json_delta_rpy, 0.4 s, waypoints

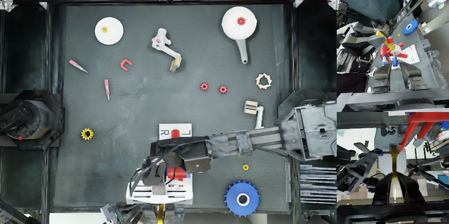R -257 24 227, -80 0 -60, -1 -100 1, 12. L -238 71 165, 38 -85 -37, -72 -2 -70, 15. Camera -21 -3 832, 6 1 -100, 0 -100 -1

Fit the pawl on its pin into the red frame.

{"right": {"position": {"x": -0.5, "y": -0.1, "z": 0.2}, "rotation": {"roll": 0.0, "pitch": 0.0, "yaw": 0.1}, "grip": 0.00}, "left": {"position": {"x": -0.8, "y": -6.2, "z": -0.9}, "rotation": {"roll": 0.1, "pitch": -0.1, "yaw": 0.0}, "grip": 0.00}}
